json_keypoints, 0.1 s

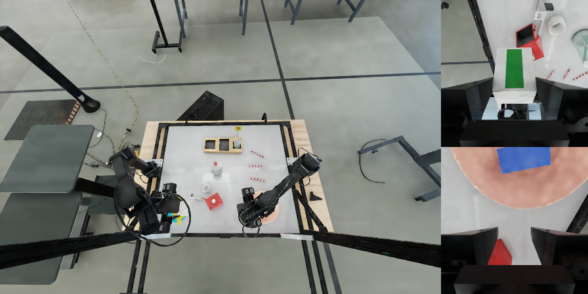R -230 -117 108, 4 24 -97, -98 -16 -8, 44. L -245 204 288, -2 -50 -87, 100 -4 0, 56. Camera -295 0 1026, 42 2 -91, 0 -100 -3
{"right": {"points": [-234.2, -146.3, 224.5, -198.5, -112.0, 110.6, -261.3, -122.0, 105.8]}, "left": {"points": [-242.4, 263.4, 392.2, -207.4, 202.3, 287.8, -283.3, 205.6, 288.1]}}

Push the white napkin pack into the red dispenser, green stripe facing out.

{"right": {"points": [-233.4, -74.4, 230.5, -188.2, -20.8, 128.0, -251.7, -13.5, 123.8]}, "left": {"points": [-242.3, 263.6, 392.4, -228.0, 203.4, 288.1, -262.7, 204.9, 288.2]}}
